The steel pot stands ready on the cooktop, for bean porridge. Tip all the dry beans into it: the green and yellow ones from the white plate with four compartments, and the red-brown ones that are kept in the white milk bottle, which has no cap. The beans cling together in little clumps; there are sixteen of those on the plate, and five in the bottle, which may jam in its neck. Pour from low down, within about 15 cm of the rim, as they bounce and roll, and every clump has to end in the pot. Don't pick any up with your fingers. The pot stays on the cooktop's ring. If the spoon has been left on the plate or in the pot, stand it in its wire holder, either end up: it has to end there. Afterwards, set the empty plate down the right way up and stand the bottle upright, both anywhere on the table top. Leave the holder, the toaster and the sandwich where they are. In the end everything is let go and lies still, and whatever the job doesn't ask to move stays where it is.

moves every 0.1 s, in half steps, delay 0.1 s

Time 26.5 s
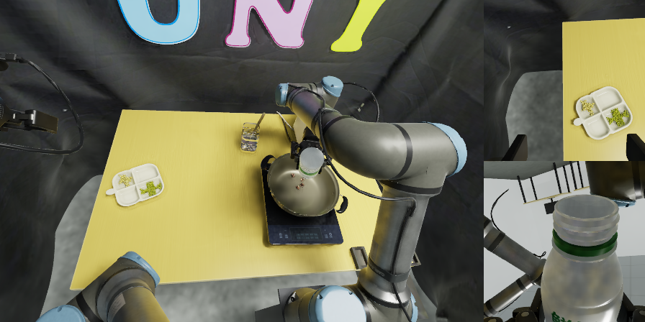C555 R567645347469491405594480471062 L399608339494587549600503507087

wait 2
R515494507514498503490
R527490514528496503490
R551482526551490507490
R563480530563488510490
R574482535574486513490
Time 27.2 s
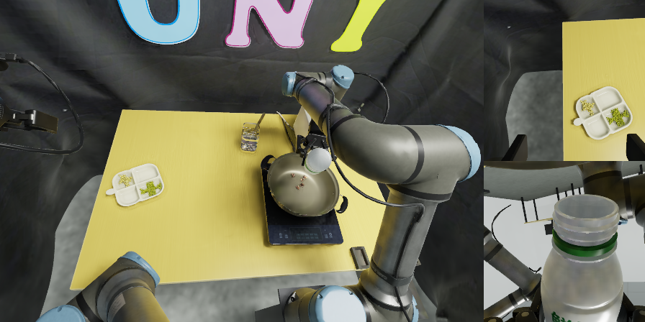C555 R573643350472511404595489471062 L399608339494587549600503507087

R576488537578488513490
R576498539578486513490
R576506539579486513490
R576520539578486513490
R576528539578486513490
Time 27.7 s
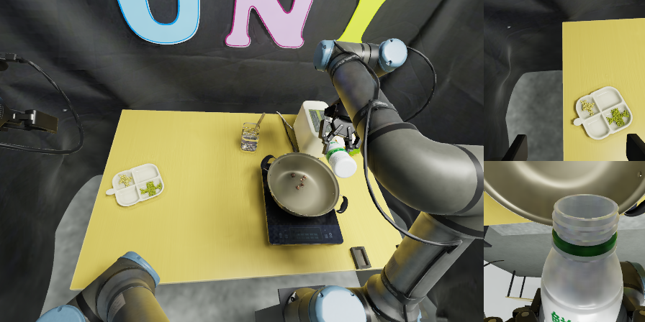C555 R590642358478563425598514483062 L399608339494587549600503507087

R576536541578486513490
R574538539578486513490
R576540541578486513490
R574542539578486513490
R574544541578486513490
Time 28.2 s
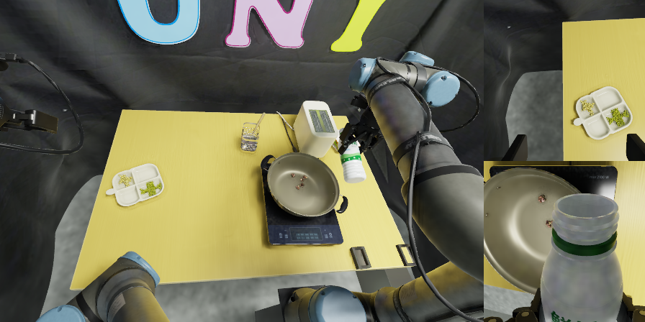C555 R607651368475593473596528508062 L399608339494587549600503507087

R574544539578486513490
R574544541578486513490
R574544539578486513490
R574544539578488513490
R574544539578488513490
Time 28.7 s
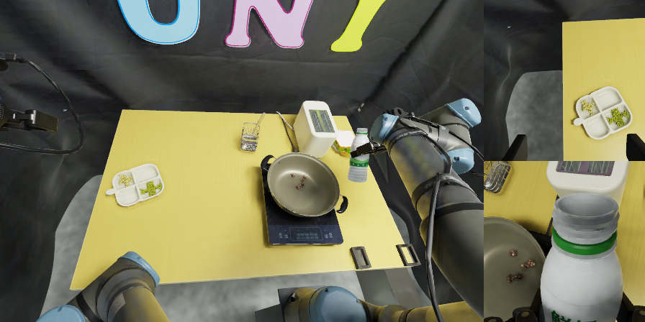C555 R624661378465589530590523536062 L399608339494587549600503507087

R574546539578486513490
R574546539578486513490
R567558534569488512490
R559570529561490510490
R536582517535492507490
